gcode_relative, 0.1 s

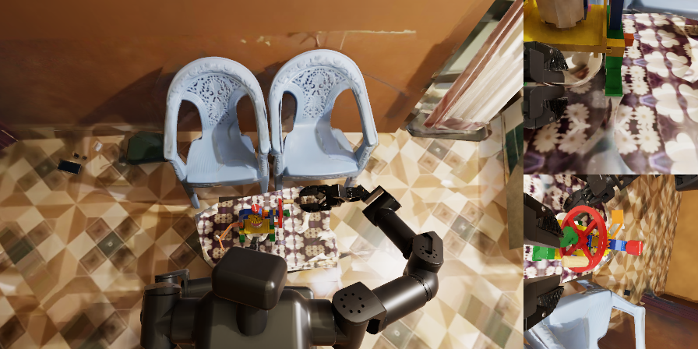R 442 -179 290, 5 87 -49, 98 4 17, 35. L 314 15 39, 62 -16 -77, -78 -6 -62, 4. Camera 35 -27 1405, 43 2 -90, 2 -100 -1

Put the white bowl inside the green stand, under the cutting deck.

T1 G91 G1 X0.0 Y0.0 Z0.0 A0.0 B0.0 C0.0 S33.7
T2 G91 G1 X-0.7 Y-0.4 Z-0.2 A0.0 B0.0 C0.0 S16.4
